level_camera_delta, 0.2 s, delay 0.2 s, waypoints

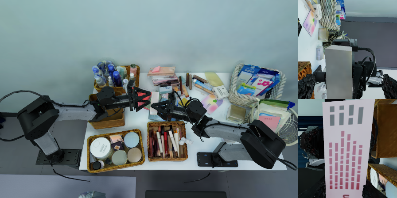R 34 750 346, -97 3 25, 2 100 -3, 35. L 7 741 390, 99 2 17, 2 -100 2, 84. Camera 950, 1 89 46, 100 -2 0

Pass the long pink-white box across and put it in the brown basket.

R499498500502500501494 L533519508497502503501
